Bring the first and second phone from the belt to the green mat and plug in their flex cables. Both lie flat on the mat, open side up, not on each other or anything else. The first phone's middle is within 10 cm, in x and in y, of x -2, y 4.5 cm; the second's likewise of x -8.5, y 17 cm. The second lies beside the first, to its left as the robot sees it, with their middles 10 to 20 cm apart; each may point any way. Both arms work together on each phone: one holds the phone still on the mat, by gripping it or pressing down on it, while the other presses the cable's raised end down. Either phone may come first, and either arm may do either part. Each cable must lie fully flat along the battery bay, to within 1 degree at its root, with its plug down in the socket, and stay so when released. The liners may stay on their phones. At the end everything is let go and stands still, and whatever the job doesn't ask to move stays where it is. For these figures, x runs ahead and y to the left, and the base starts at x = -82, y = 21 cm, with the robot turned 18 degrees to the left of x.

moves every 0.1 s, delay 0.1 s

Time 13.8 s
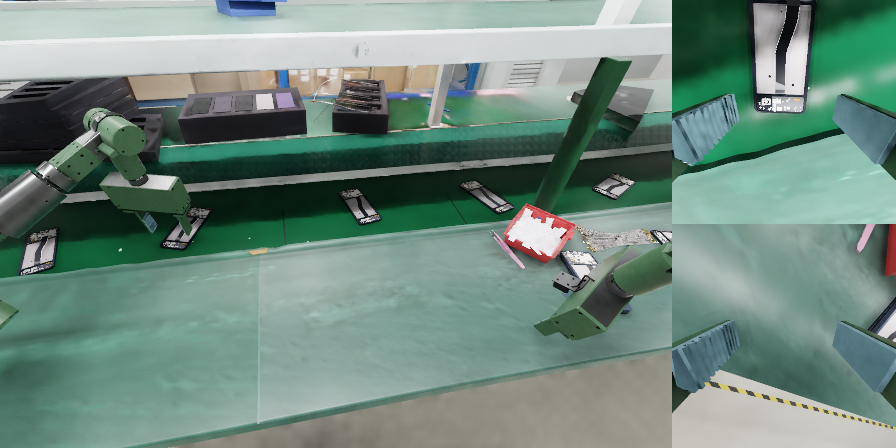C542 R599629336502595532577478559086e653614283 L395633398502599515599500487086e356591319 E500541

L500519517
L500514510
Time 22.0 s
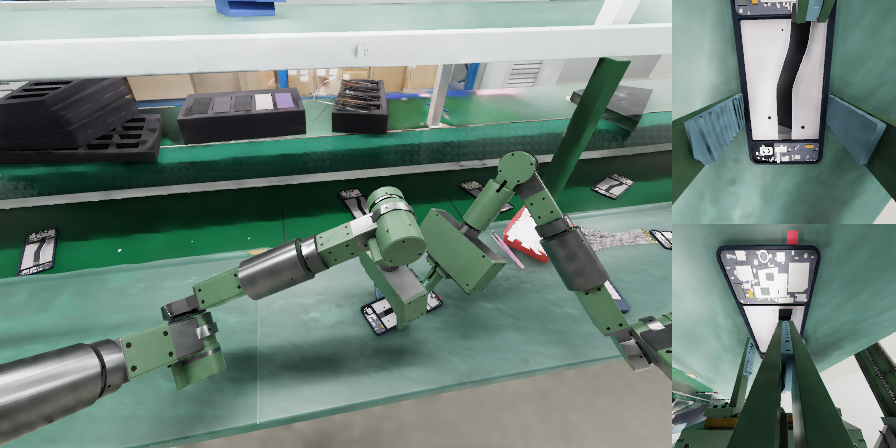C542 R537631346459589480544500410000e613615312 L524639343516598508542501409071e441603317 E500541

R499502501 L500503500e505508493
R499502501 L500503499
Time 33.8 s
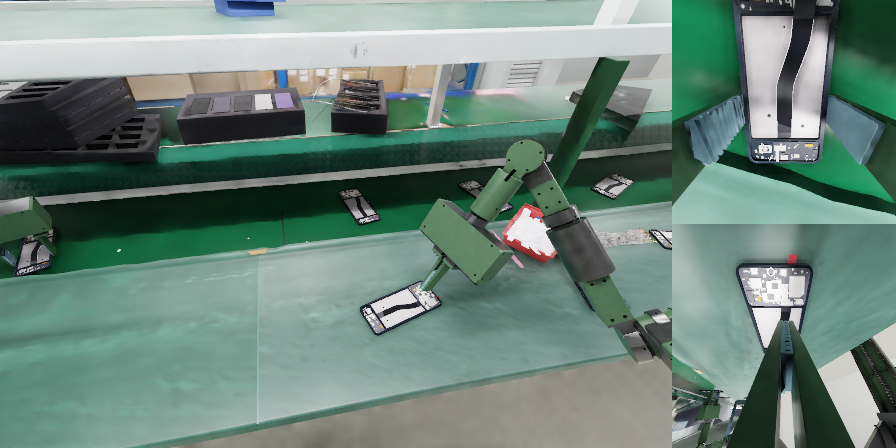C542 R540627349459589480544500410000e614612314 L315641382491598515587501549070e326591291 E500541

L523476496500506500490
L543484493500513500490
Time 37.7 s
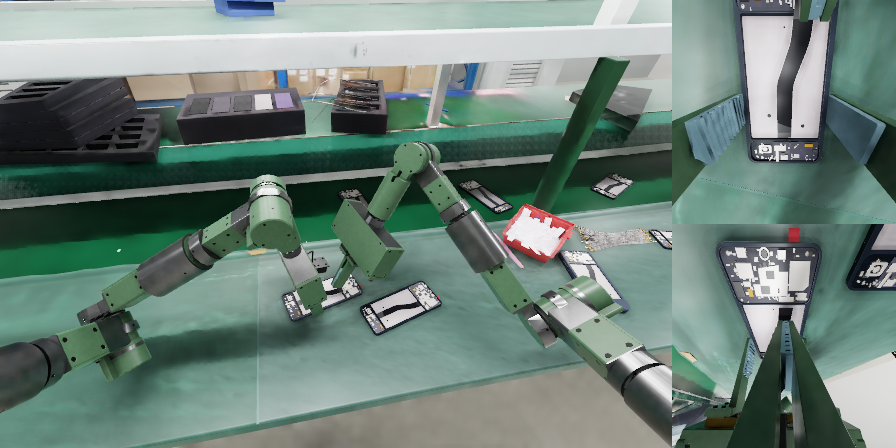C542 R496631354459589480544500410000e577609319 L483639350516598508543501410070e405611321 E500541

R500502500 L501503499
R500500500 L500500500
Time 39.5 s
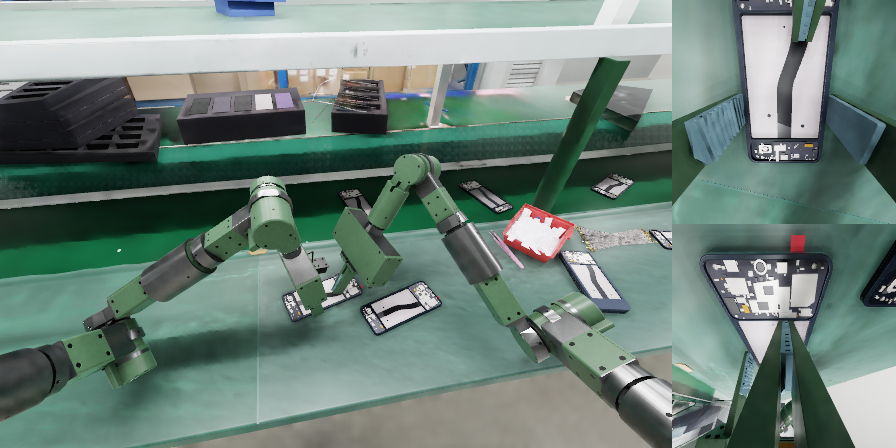C542 R496637354459589481543500410000e574614315 L483639351516598508543501410070e407614319 E500541

R500503500
R500503500e495504496
R500500500
hold
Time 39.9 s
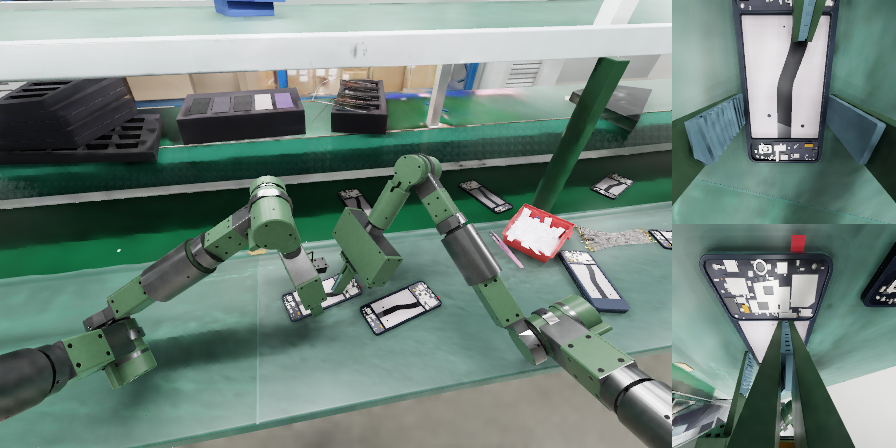C542 R496637354458589481543501410000e574614315 L483639351516598508544501410070e407614319 E500541

R501500500
hold
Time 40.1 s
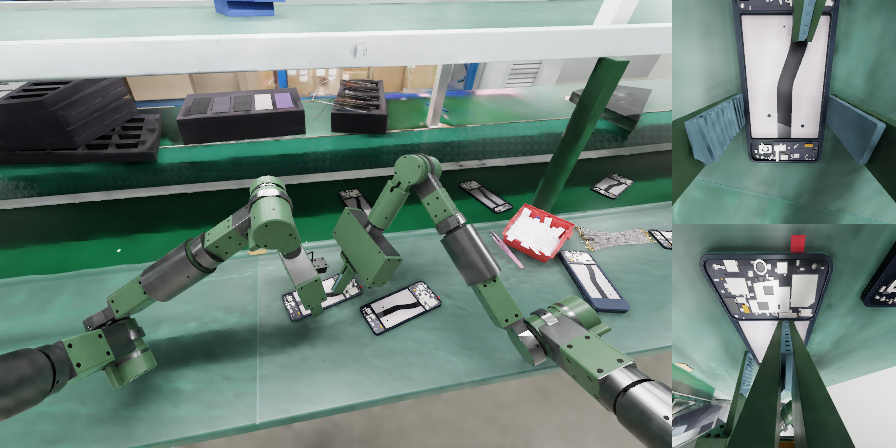C542 R496637354459589481543500410000e573614315 L483639351516598508543501410070e407614319 E500541

R501499500
hold
R501492501
R502484501
R508478504
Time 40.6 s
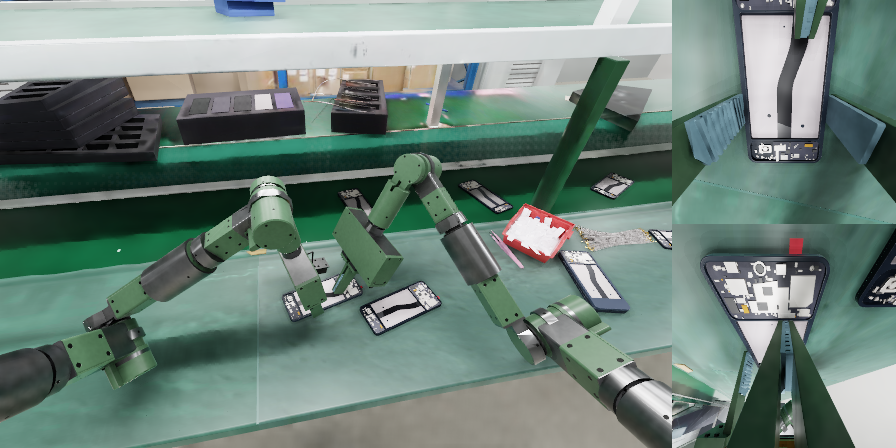C542 R497636354459589480543500410000e573614315 L483639350516598508543501410070e407614319 E500541

R513474506
R508484504
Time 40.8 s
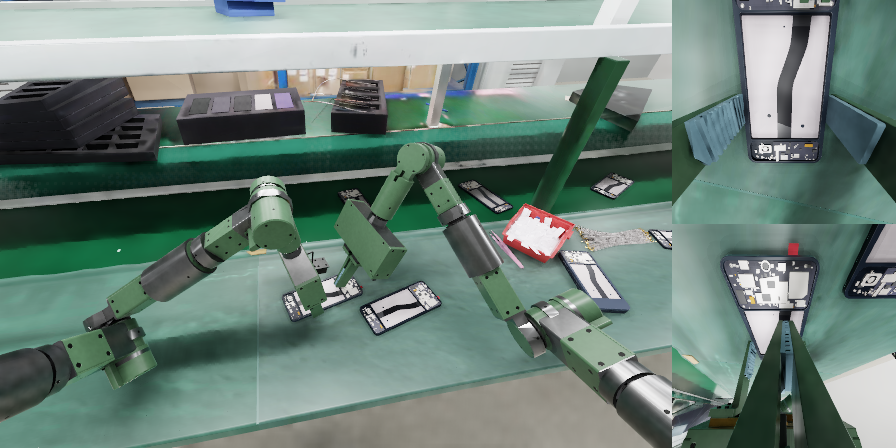C542 R498630355459589480543500410000e573611317 L483639350516598508543501410070e407614319 E500541

R502496502
hold
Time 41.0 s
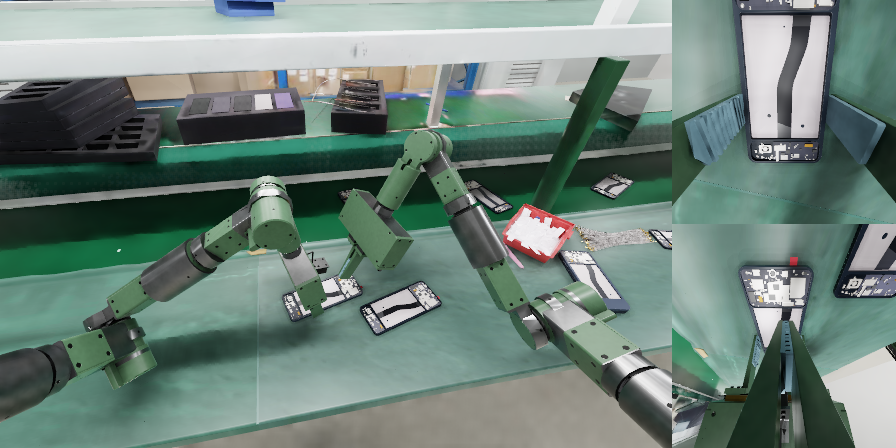C542 R500627356459589481543500410000e574609318 L483639350516598508543501410070e407614319 E500541

hold
R502499499500500500540 L500500500500500500517
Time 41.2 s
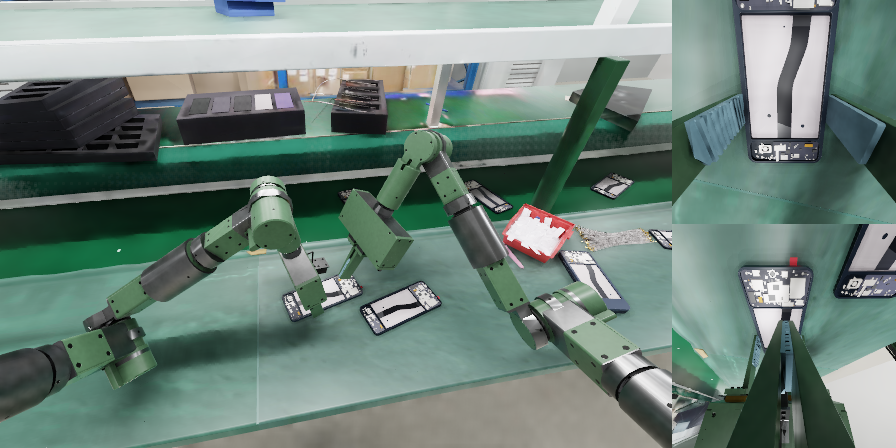C542 R500627356459589481543500410000e574609318 L483639350516598508543501410070e407614319 E500541

R505498498500500500540 L500500500500500500517
R511497497500500500540 L499500500500500500513
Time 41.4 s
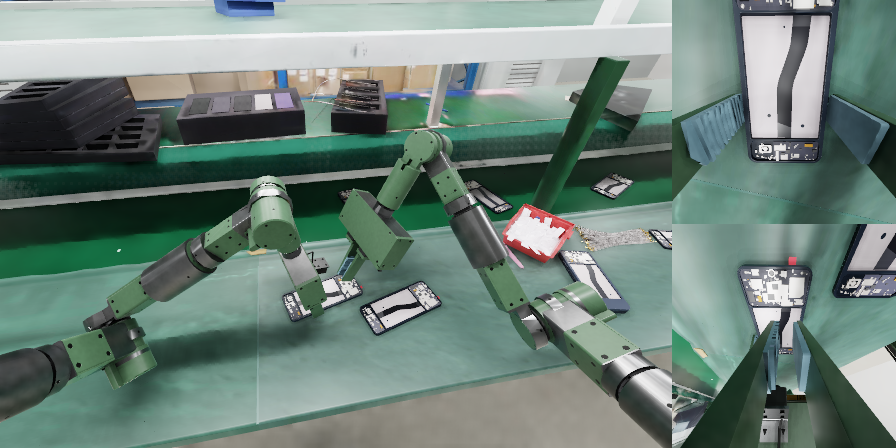C542 R500627356459589481543500410022e574609318 L483639350516598508543501410080e407614319 E500541

R516495497500500500540
R522493495500500500536 L500494500
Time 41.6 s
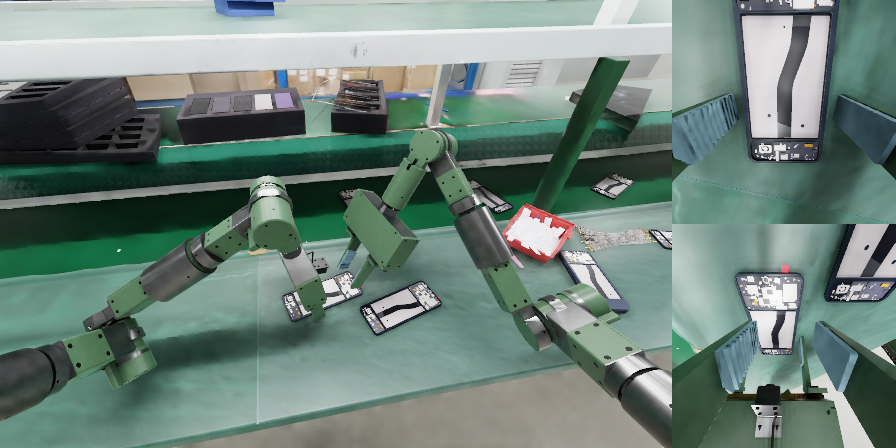C542 R503626355459589481543500410058e576610318 L483639350516598508543501410087e407613319 E500541

R525492494500500500518 L500488500
R524493495 L498476499
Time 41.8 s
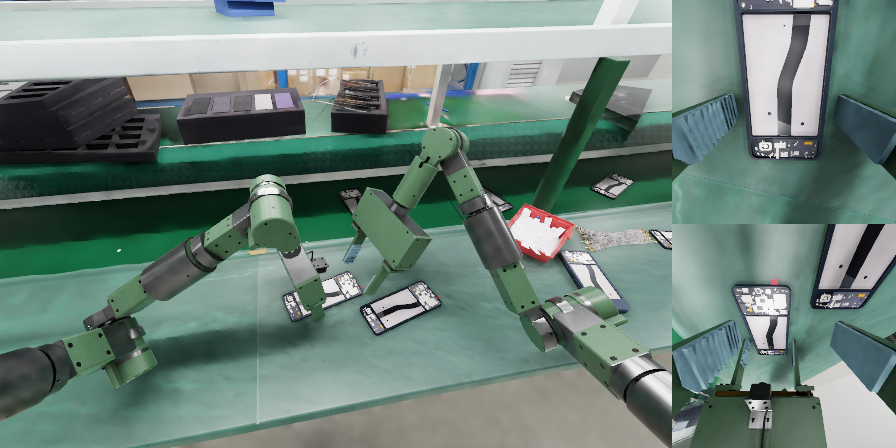C542 R508624354459589481543500410083e579611318 L482638350516598508543501410087e407613320 E500541

R522494495 L495466497
R518495495 L489469495
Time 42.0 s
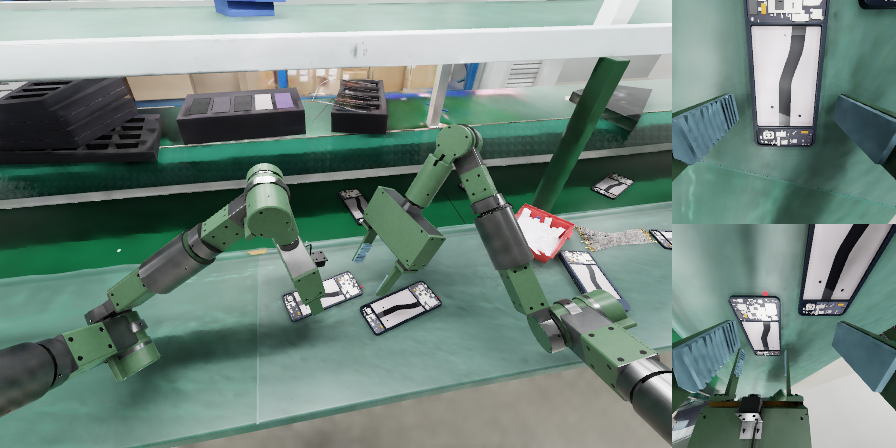C542 R513623352459589481543500410085e582611318 L482632350515599508543500410087e408610321 E500541

R515496497e518499502 L484475493
R510497498e517497503 L487484494e483484510
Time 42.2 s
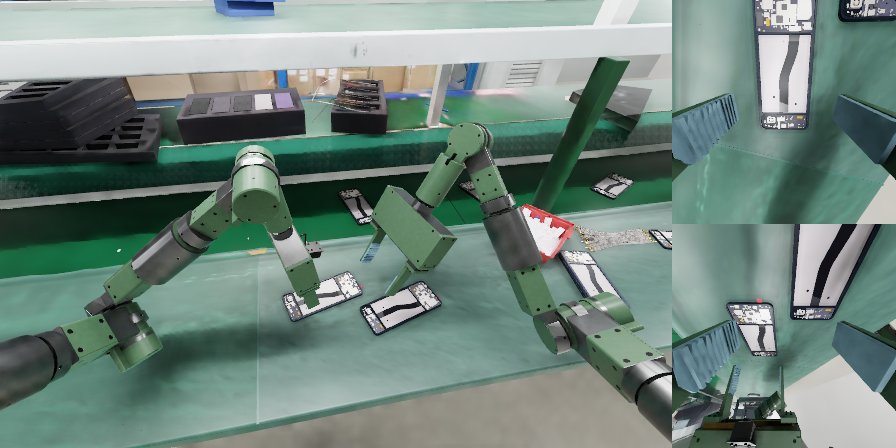C542 R517622351459589480543500410085e585612317 L479626348516598508543500410087e408607323 E500541

R507499499 L492491496e480483510
R503499500 L495495499
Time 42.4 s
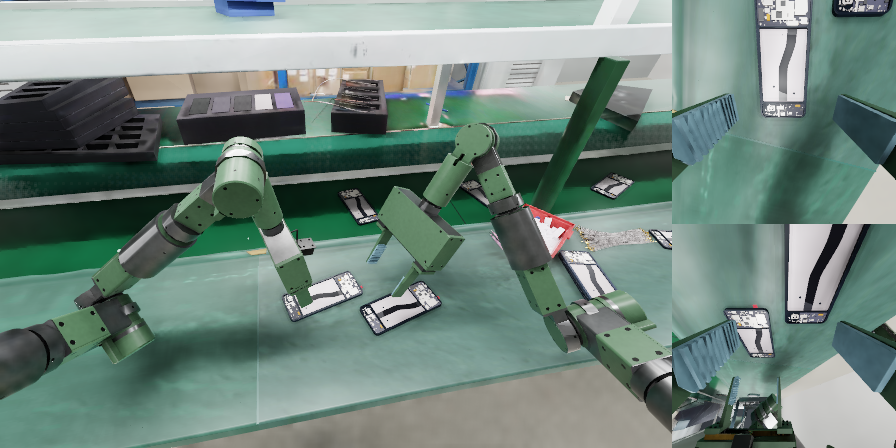C542 R519621351459589480543500410085e588612318 L477623347516598508543500410087e405605325 E500541

hold
hold
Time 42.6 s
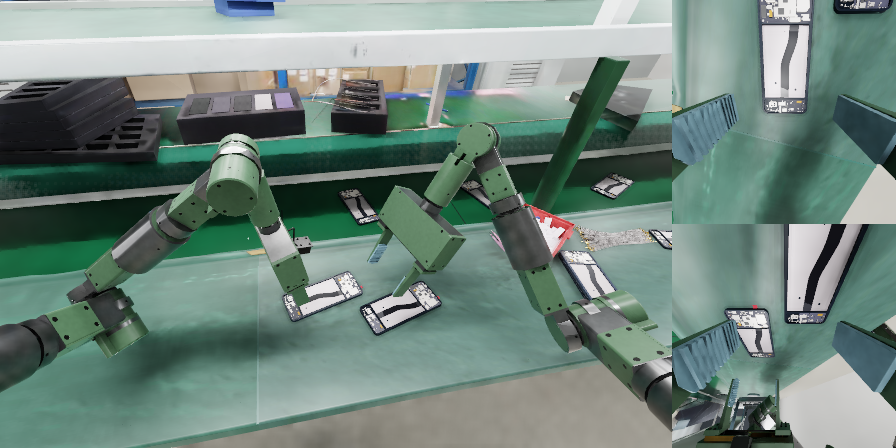C542 R519621351459589480543500410085e589612318 L476622347515598508543501410087e403603326 E500541

hold
hold
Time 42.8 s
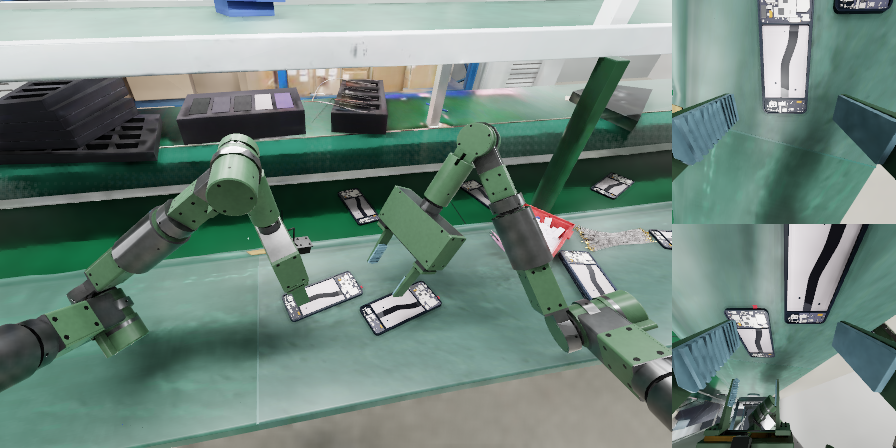C542 R519621351459589480543500410085e589612318 L476622347515598508543501410087e403603326 E500541

hold
hold
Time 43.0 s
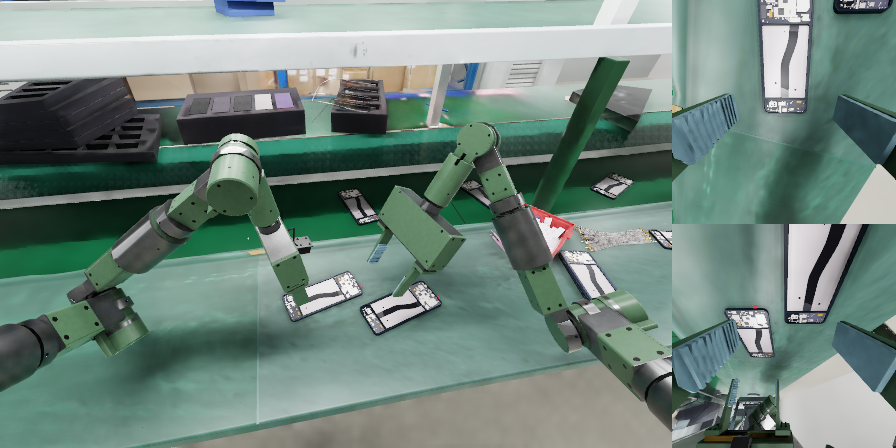C542 R519621351459589480543500410085e589612318 L476622347515598508543501410087e403603326 E500541

hold
hold
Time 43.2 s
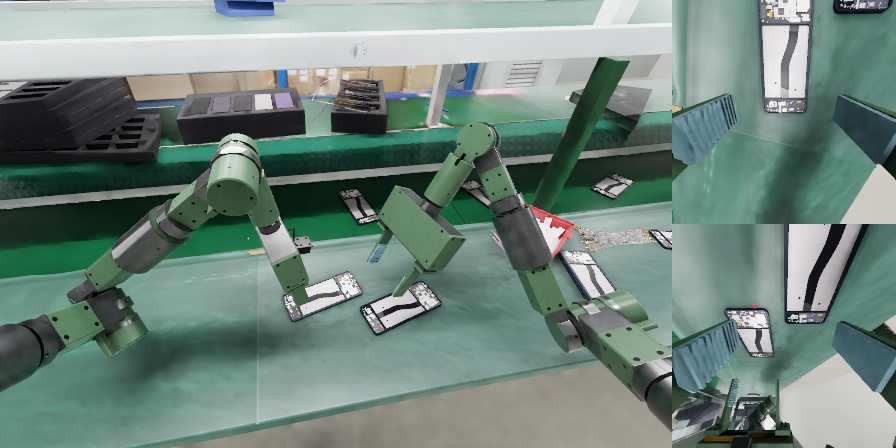C542 R519621351459589480543500410085e589612318 L476622347515598508543501410087e403603326 E500541

hold
hold
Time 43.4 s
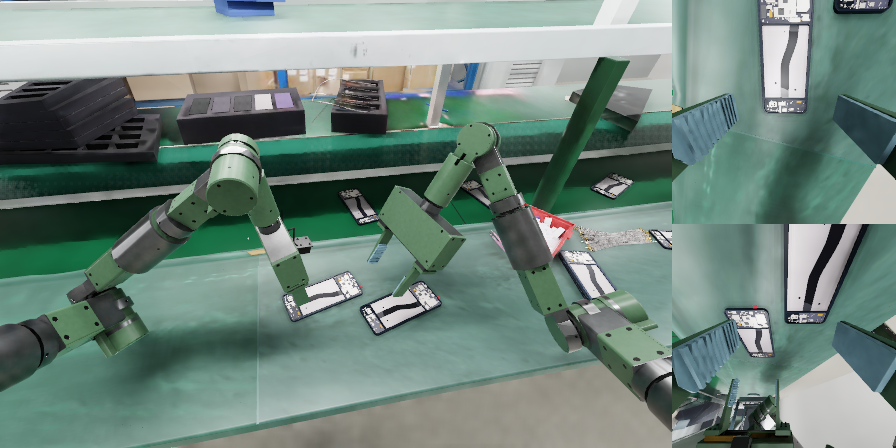C542 R519621351459589480543500410085e589612318 L476622347515598508543501410087e403603326 E500541

hold
hold
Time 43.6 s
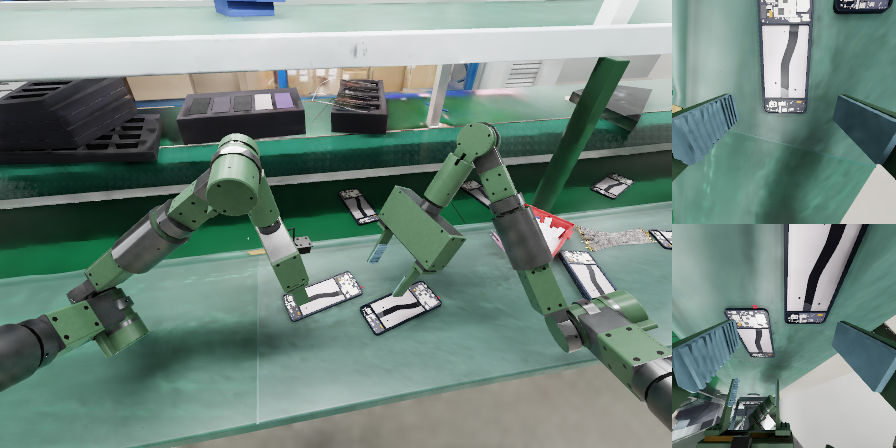C542 R519621351459589480543500410085e589612318 L476622347515598508543501410087e403603326 E500541

hold
hold
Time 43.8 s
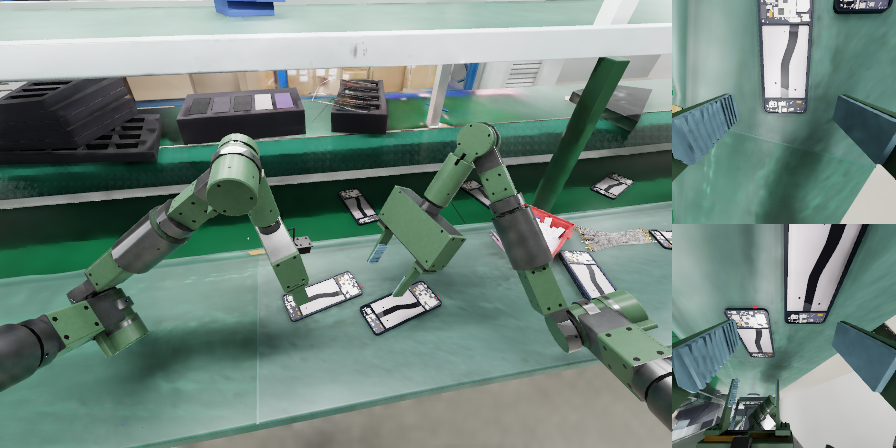C542 R519621351459589480543500410085e589612318 L476622347515598508543501410087e403603326 E500541

done
